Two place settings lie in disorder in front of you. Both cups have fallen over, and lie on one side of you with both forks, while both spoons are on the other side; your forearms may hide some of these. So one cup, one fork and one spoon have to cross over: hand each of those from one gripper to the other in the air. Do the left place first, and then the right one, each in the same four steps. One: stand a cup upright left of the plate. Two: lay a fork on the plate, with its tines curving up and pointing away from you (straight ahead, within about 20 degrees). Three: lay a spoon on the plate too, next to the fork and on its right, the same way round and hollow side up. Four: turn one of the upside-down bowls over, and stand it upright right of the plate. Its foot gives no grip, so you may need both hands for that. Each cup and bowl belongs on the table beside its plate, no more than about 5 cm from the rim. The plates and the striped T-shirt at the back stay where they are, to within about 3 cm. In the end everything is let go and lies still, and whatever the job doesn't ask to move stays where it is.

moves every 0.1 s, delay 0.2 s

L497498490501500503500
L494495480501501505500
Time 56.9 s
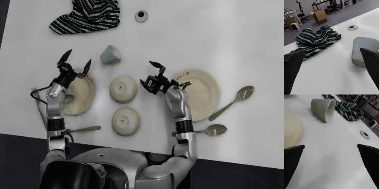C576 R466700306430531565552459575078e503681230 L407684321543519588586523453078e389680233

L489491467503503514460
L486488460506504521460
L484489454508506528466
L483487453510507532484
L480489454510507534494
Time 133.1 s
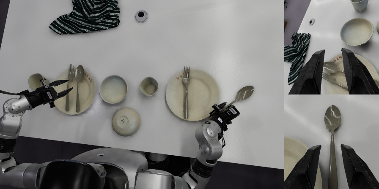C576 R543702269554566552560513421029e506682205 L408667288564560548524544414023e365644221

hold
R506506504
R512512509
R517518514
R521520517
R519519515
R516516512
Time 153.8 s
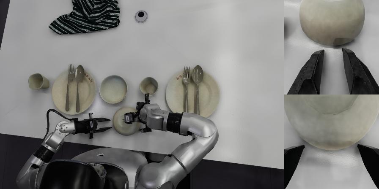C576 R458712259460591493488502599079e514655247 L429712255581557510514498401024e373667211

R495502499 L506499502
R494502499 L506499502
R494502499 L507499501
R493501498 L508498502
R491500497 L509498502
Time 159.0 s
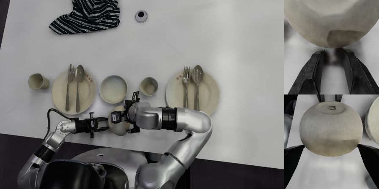C576 R449695258452587493489502599079e510652252 L430712255581557511514499401023e373668212

R490494498500499504500
R490495499500499504500
R490495499500499504500 L500500500
R489495499500500503500
R491496499500500503500
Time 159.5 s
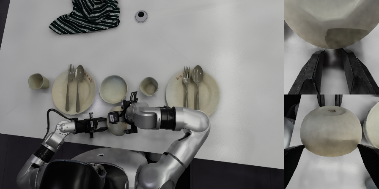C576 R447693258450586492489502599079e509653253 L429712255581558510514499401023e373667211

R493498499
R494499499
R494499499
R495499499
R495499499
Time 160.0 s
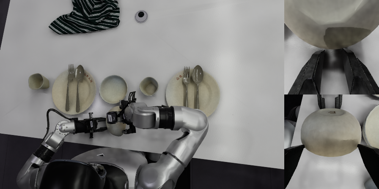C576 R446692258450586492489502599079e508653254 L429712255581557510513499401023e373667211

R495499500
R495500500
R495500499
R495500499
R495500499
R495500499
R495500499
R494499498 L500499501
R493498498 L499499501
R492498499
R491497499500500503500 L499500500
R492498498500500503500
R491498498500499503500
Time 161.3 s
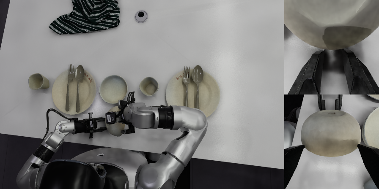C576 R445692258449586493489502599079e507653254 L429712255581557510513498401023e373667211

R491498499500499503500e498497502 L499500500
R491499499e498496503
R493500498
R495501498
R496501499
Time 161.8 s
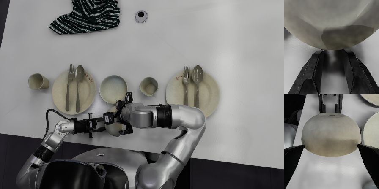C576 R443691258448585492488501599079e506652255 L428712255581557510513498401023e373667211

R496502499
R496502499
R496501499
R496502499
R496502499
R496502499
R496502499
R496502499
R496502499
R496502499
R495501498
R493500498499500502500 L500499500
R492500498 L499499500
R491500498499500503500 L499500500
R491499498499500503500 L499500500
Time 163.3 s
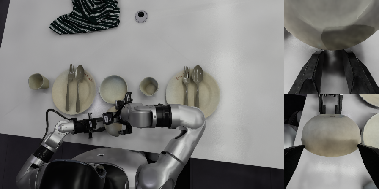C576 R442690257448585492488501599079e506652255 L428712255581557510514498401023e372667211

R491499498499500503500
R490499498499500503500 L499500500
R490500498500500503500
R492501499
R494502498e499498501
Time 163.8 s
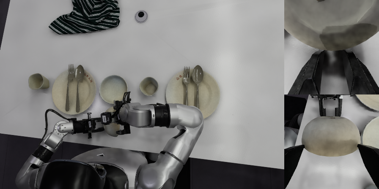C576 R441689257446584492488502599079e505652256 L428712255581557510514498401023e372667211

R495502498e500498500
R496503498
R497503498
R497503499
R497503499
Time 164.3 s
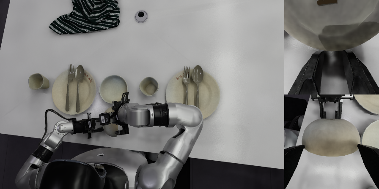C576 R439689257445583492487501599079e505651256 L427712255581557510514498401023e372667211

R498504499
R498504499
R498504499
R498504499
R498504499
R498504499
R496504499 L500499501
R494503498499501501500 L499499500
R493503498 L499500500
R492503498 L499500500
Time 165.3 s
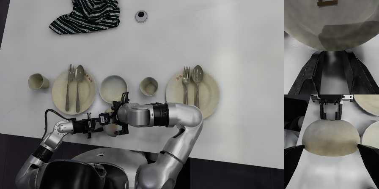C576 R439689257444583492487501599079e504651256 L427712255581557510514498401023e372667211

R493503498498501501500 L499500500
R495505499 L499500500
R497506500 L498500500
R500507501499502497500 L497500501
R501508502499502497500 L497500502
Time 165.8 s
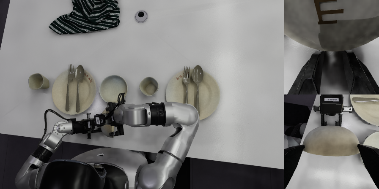C576 R434687256440579491486501599079e502652257 L427712254582557510513498401024e372666211

R502507502500502497500 L496500503
R501507502500502497500 L495500503
R502508502499502496500e498497502 L494500504
R502507503499503497500e499496502 L493500505502498501500
R502507502499502497500 L492500505502498502500
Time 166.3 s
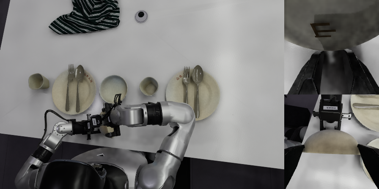C576 R431687255438578490485500599079e499653258 L427712253582556508512497401024e372666210

R503506502500502497500 L493500506502498502500
R504505502500502496500 L494500506502498502500
R505499502500502496500 L495500506502498502500
R506495502500502496500 L495500507502498502500
R504494503500501497500 L495500506502498502500
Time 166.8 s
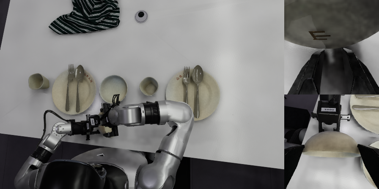C576 R429687255438578491486501599079e498653259 L426712253582556508511497401024e372666210

R503493503 L497500506502498501500
R503493503 L498500504
R504492503 L499500502
R504492503
R503493503e503487502
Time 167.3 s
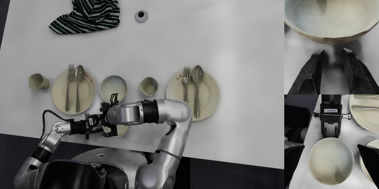C576 R430684255440579491486501599079e497650260 L425712254582557510513498401024e372666210

R503493503e503486501
R503497502
R504501502
R504502504
R504502504
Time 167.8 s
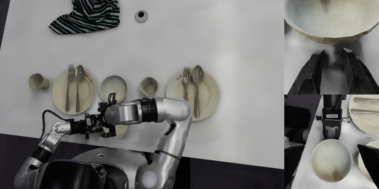C576 R429681255440579490485501599079e497646261 L425712254582557510513498401024e372666210

R504502504
R504502504
R503502503
R502501502
hold
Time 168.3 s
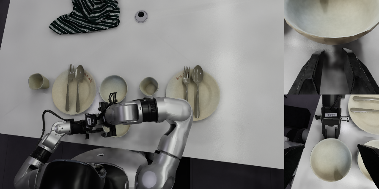C576 R430681256440579491487501599079e498646260 L425712254582557510513498401024e372666210

hold
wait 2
R508492501499503501500 L488495498500499500500
R516485503497506501500 L477490496500498500500
R525488508493514503466 L462480498501486498500
R529496509489520504466 L455472502502476496500
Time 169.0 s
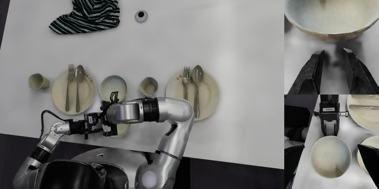C576 R432680257441580492490503599079e500646259 L423711254581558510514499401024e371664209

R529511513486527505480 L455468507503475496500
R524518514486530507500 L459465515506480497500
R521526516486531507500 L474477513505489498500
R519528517487530506500 L487488509503494499500
R512527516490523505500 L496496504
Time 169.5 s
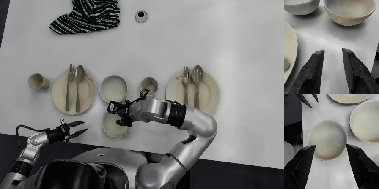C576 R446685262436577502528521594045e514650250 L405702254576556533540498409024e369652200

R508528516494517504500 L498499501
R503518510498509502500
R500508505500503501500
hold
R498500499
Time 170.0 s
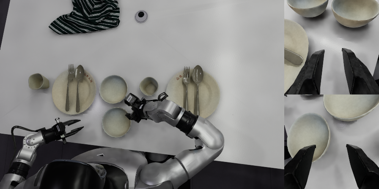C576 R452696268434574512552534578045e518657241 L403700255576554536543500410024e369651199

R498500498
R498500498
R498500498
R499500498
hold
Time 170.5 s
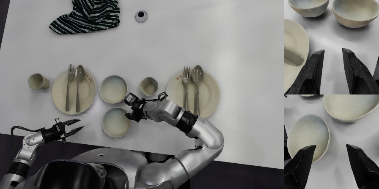C576 R451696268433574512552534578045e518657241 L403700255576554536543500410024e369651199

hold
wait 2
R493506500
R485511499500500501500
R478519501
R478524504
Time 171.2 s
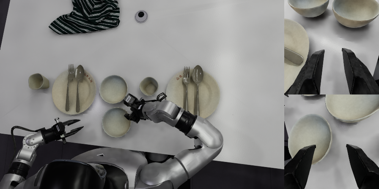C576 R449697267433573511551535579045e517659242 L403700255576554536543500410024e369651199

R481524506
R486521505
R494514504500501499460
R498507502500500500460
R501502501500500500471
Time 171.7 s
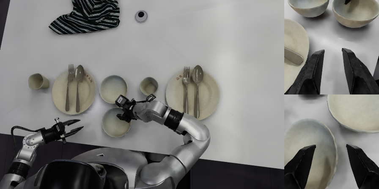C576 R440705268432572511550535579037e510666245 L403700255576554536543500410024e369651199

R500501500500500500491
R500500501500500500493
R500500501500500500493
R500500500500500500493
R503488500
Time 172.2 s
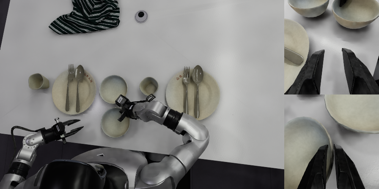C576 R440707268432572511550535579008e510666245 L403700255576554536543500410024e369651199

R505476500501501500493
R522466500502510501493
R534460500504517504493
R553465501506525504493
R556466503508528507493
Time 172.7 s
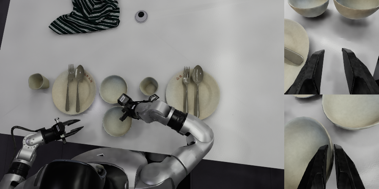C576 R447701269436574518558532575008e514662241 L403700255576554536543500410024e369651199

R562473505508532506493
R561472510511533506493
R561475512511534505493e502432453
R561475518513534504493e497476449
R565478520512538505493e497524438
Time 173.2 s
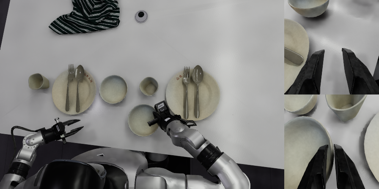C576 R479695266454574549588529539008e528643214 L403700255576554536543500410024e369651199

R568500501501542510493e505567424
R587525483488547507493e503573424
R590531480486548509493e503578433
R583539477484546512493e504574453
R576537480485540509493e504574470
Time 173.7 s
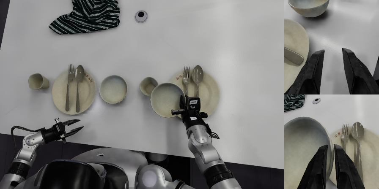C576 R502679277480556580597524507008e524626204 L403700255576554536543500410024e369651199

R580514497494539505493e501599476
R583510498494539506493e499609485
R582516492490537511493e498605492
R580519493490537516493e499603502
R575520502494537521493e499607511
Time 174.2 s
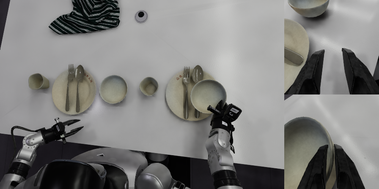C576 R538690271529562573581525447008e524635200 L403700255576554536543500410024e369651199

R577531494495546523493e498606518
R537553489499545522493e492605514
R521561501504544515493e488608514
R506567512507538508493e485609512
R504568520510537506493e483613513
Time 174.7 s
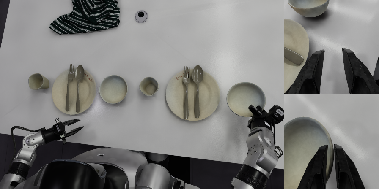C576 R564690265530576558570524432008e526639204 L403700255576554536543500410024e369651199

R504567522511537505493e483613513
R503566523511537505493e483613513
R503566524511536505493e483613513
R502566524511536505493e483613513
R502566524511536505493e483613513
R502566524511536505493e483613513
R502567524511536505493e483613513
R502567524511536505493e483613513
R502567523511536505493e483614513
R502568523511536505493e483614513
R502568523511536505493e483614513
R502568523511536505493e483614513
R501568522511536505493e483614513
R500500500500500500493
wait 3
R500499500e500500500
R502497500500500499493e500499500
R504494500500500498493e500497500
R507490501500499496493e500496501
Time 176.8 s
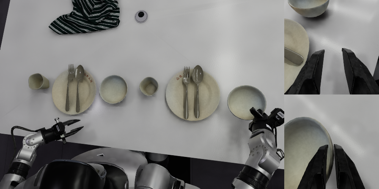C576 R565690263530577556569523431008e526639204 L403700255576554536543500410024e369651199

R509487501499499494493e500494501
R511483502499499493493e500493501
R512481501499499492493e500492502
R513477502499498491493e500491502
R513474504499497490493e500490503
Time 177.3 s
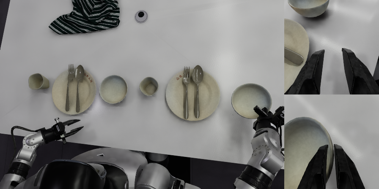C576 R568685264534575556571519432008e526636205 L403700255576554536543500410024e369651199

R512470507500497489493e500490504
R511469509500497488493e500489505
R510468510500496488493e500489506
R507466514500495488493e500490508
R506466515500495488493e500491509
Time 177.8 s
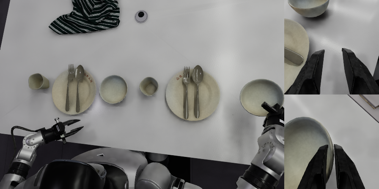C576 R573674267543571556576506435008e526632207 L403700255576554536543500410024e369651199

R503468517500495488493e499491510
R501470518500494489493e499492511
R498471519500494490493e499493511
R496473521501494490493e499494512
R495479520500494491493e499496512
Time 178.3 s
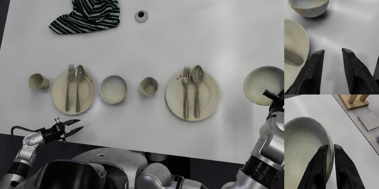C576 R573661276547564560583492444008e526627212 L403700255576554536543500410024e369651199

R493483521500494493493e499498513
R491487520500494494493e500500514
R490490520500494496493e500504513
R490492519501495497493e501507513
R489490520504495499493e501509512
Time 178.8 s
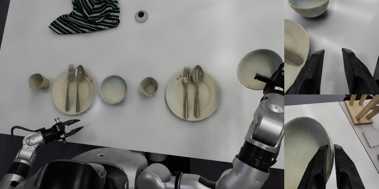C576 R567655288544561566588483457008e526626219 L403700255576554536543500410024e369651199

R488487520506495500493e501510510
R491491516505496501493e501511509
R492494513505497503493e501512508
R496499508504499504493e501513506
R500501505504501505493e501513504
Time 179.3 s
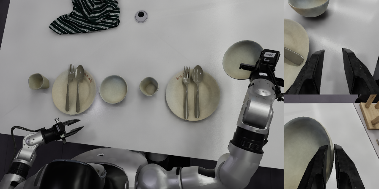C576 R558659298533564570594486468008e526631226 L403700255576554536543500410024e369651199

R503504502504503505493e502513502
R505506498504504506493e502514500
R508508494503505507493e502515498
R510507493503506507493e502514498
R514508490503507507493e501514496
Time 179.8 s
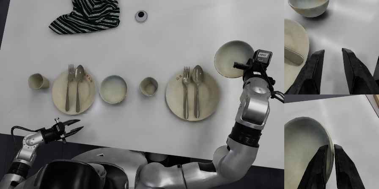C576 R555668300524566571595499468008e527639229 L403700255576554536543500410024e369651199

R515510487503507507493e502513494
R517510484502508507493e502513492
R517509482502509507493e501512492
R517510481501509507493e501512491
R519509478501510506493e501510490
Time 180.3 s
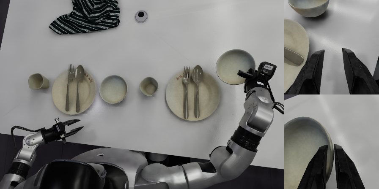C576 R558680295520569569590516459008e527648227 L403700255576554536543500410024e369651199

R519509478501510505493e501509489
R519508477501510504493e501508489
R517506478500509503493e501506490
R516504479500508503493e501504491
R516503480500507502493e501503491
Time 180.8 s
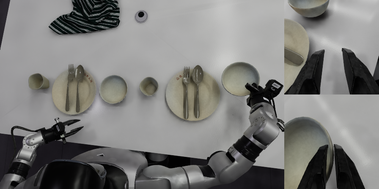C576 R562690285519573566579529445008e527655223 L403700255576554536543500410024e369651199

R514502482500506501493e501502492
R512500484499505500493e501501493
R510497488499504499493e501500494
R509495491499503498493e501499496
R508494494499501497493e501498497
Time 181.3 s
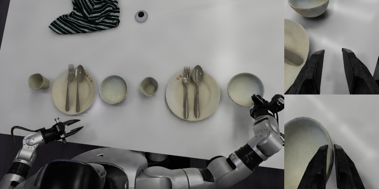C576 R566696276521575563569535437008e526658219 L403700255576554536543500410024e369651199

R506492498499500496493e501496498
R505490500499499496493
R504490501500499496493
R504489502500498495493
R505488502500498495493
